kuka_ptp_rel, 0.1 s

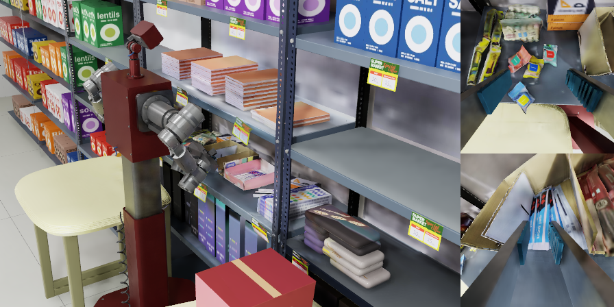R joints 128 -113 -4 51 -23 -53 -60, 426 127 45, 77 41 -49, 15 -86 -48, 24. L joints 58 52 89 121 -41 -113 158, 367 400 142, 56 1 -83, 5 -100 2, 74. Camera -848 -1966 1091, 50 78 -38, 84 -54 0

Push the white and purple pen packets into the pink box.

R: PTP_REL {A1 -0.15, A2 -0.02, A3 0.33, A4 1.62, A5 0.26, A6 -1.44, A7 -1.04}
R: GRIP(24.0)
